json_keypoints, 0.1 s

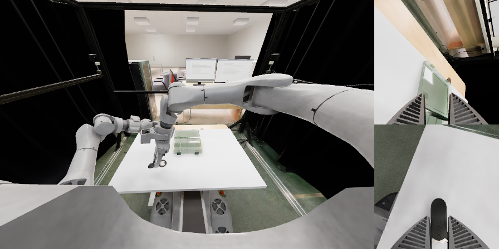R 116 195 69, -11 31 -94, 94 34 0, 27. L 359 195 125, 60 -63 -50, 23 -47 86, 36. Base. Camera -238 27 548, 84 0 -55, 0 -100 0
{"right": {"points": [128.8, 157.6, 182.7, 93.8, 186.7, 69.2, 137.5, 202.6, 69.3]}, "left": {"points": [287.3, 269.8, 184.5, 365.6, 181.7, 148.6, 352.9, 207.8, 100.6]}, "base": [0.0, 0.0, 0.000]}

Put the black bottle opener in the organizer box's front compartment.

{"right": {"points": [150.5, 122.7, 197.4, 119.5, 160.5, 86.0, 157.9, 172.0, 86.4]}, "left": {"points": [287.3, 270.0, 184.4, 365.8, 181.6, 149.2, 352.9, 208.4, 100.1]}, "base": [-0.2, 0.0, 0.000]}
